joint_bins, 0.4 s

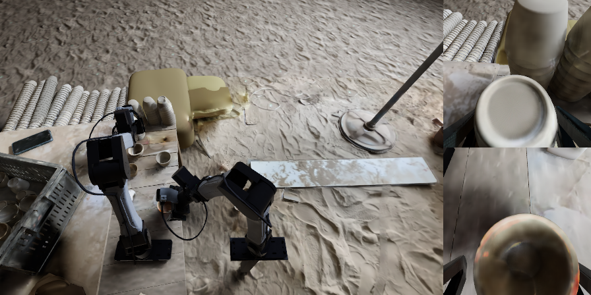R joints 53 101 42 1 -31 -35, 153 135 513, -13 68 -72, 99 14 -5, 90. L joints 13 117 71 13 -2 -1, 540 338 583, 81 22 -55, 26 -96 0, 67. Camera -187 -48 1427, 57 -3 -82, -2 -100 2

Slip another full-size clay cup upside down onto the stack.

128 127 128 127 128 128 211 128 137 121 142 128 128 170
